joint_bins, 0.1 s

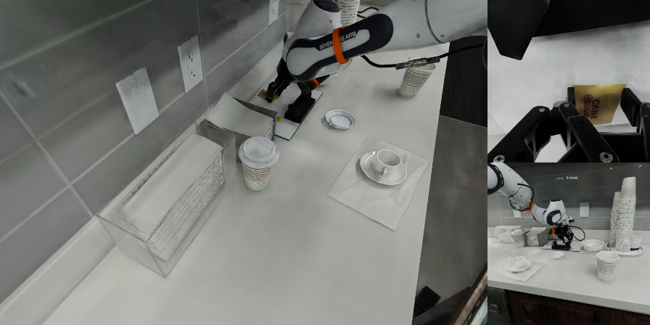R joints -1 52 0 -75 8 150 -16, 834 -8 17, 37 6 -93, -16 99 0, 49. Camera 271 601 576, 51 -43 -74, -64 -77 1

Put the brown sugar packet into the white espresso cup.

128 127 128 128 128 127 128 145
